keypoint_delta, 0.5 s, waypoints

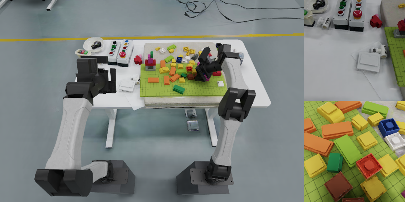R 282 731 620, -60 70 39, 51 -4 86, 57. L -207 580 425, 2 65 76, 100 1 -3, 74. Camera 802, 0 85 52, 100 0 0

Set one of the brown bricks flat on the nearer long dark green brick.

R495503498531501546473506448 L500500500500501500500501500
